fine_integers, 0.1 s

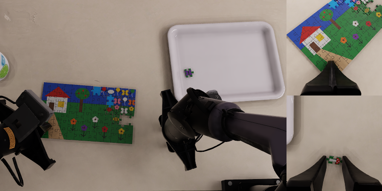R 146 -135 12, 0 0 -100, -95 -31 0, 28. L 150 136 15, 33 -41 -85, -74 -67 3, 0. Camera -6 4 836, 28 -9 -96, 2 -100 9
14571,-13494,1226,25433,-18415,74,2786,15032,13621,1524,25695,-11228,7117,0

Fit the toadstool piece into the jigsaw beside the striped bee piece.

14705,-13393,1434,25493,-18473,114,2144,14643,14046,1140,25889,-11258,6810,0
